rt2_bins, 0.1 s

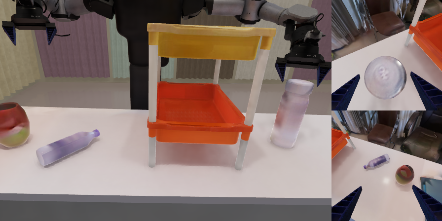R 334 -408 331, 71 32 -62, 40 -92 -1, 103. L 453 545 246, 71 -35 -61, -44 -90 0, 103. Camera 1118 51 412, -92 4 -40, 3 100 4

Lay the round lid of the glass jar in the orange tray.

0 128 128 128 128 128 128 0 129 128 127 128 128 128 10
